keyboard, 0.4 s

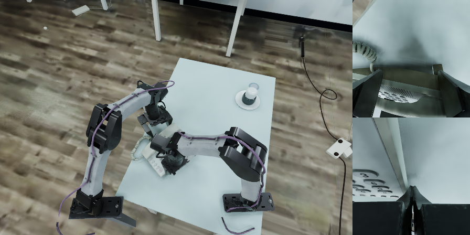R -51 879 276, -6 100 1, 64 5 -77, 0. L -95 866 475, 6 100 -7, 85 -1 52, 87. Camera 905, -2 84 54, 100 2 0

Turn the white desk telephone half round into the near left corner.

R> a8 r22 s6 q1 L> d13 w5 e12
